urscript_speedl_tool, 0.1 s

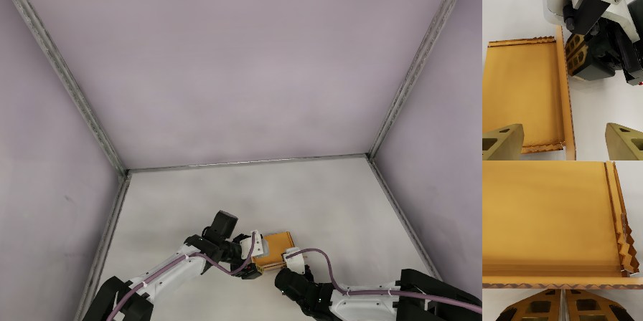R 128 852 302, -16 66 74, 97 -2 23, 0. L 30 772 299, 73 67 7, 11 -1 -99, 54. Camera 884, -2 73 68, 100 3 0

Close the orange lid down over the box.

speedl(in_tool([0.000, 0.000, 0.000, 0.00, 0.00, 0.00]), a=5) # right
rq_move(255) # right
speedl(in_tool([0.003, -0.116, 0.040, 0.17, -0.10, -0.20]), a=5) # left
rq_move(222) # left
